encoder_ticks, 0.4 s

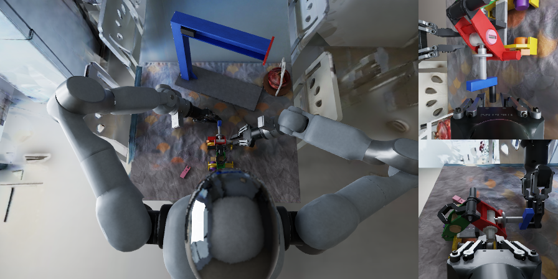R joints 7 32 -74 110 44 -16 -35, 346 -46 110, -2 69 -72, 100 2 -1, 17. L joints -34 -58 118 -93 17 -21 -11, 449 8 83, 2 -70 -71, -2 71 -70, 30. Camera -8 28 1217, 31 1 -95, 2 -100 -1
2126,2413,1205,3299,2552,1861,1653,17,1658,1391,3395,990,2242,1805,1923,30

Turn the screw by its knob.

2126,2413,1205,3299,2552,1861,1653,0,1675,1376,3388,1001,2235,1814,1923,30
